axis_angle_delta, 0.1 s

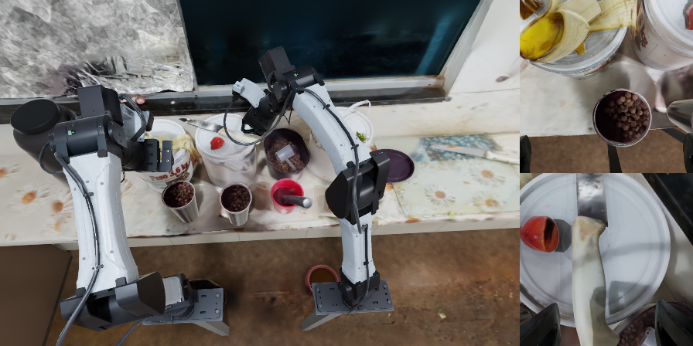R 430 28 250, 29 53 -80, 88 -47 2, 61. L 272 265 303, 46 -2 -89, -3 -100 1, 98. Camera -119 21 836, 54 -2 -84, -5 -100 -1

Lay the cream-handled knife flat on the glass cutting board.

right position: -0.7 0.5 0.0; rotation: 0.37 0.38 0.85 2.4; gripper: 6.0
